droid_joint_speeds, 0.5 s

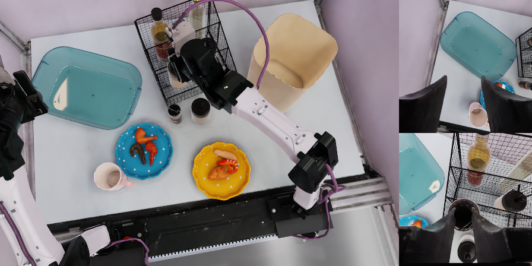R joints 37 109 103 -22 9 6, 451 11 263, 79 41 -47, 45 -89 -3, 24. L joints 9 85 112 -64 -1 -1, 352 371 385, 80 15 -58, 18 -98 0, 54. Camera 25 17 1046, 26 -4 -97, -17 -99 -1

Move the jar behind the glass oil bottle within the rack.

[0.00, 0.00, -0.36, 0.41, -0.02, 0.01, 1.00, 0.00, 0.00, 0.00, 0.00, 0.00, 0.00, 0.36]
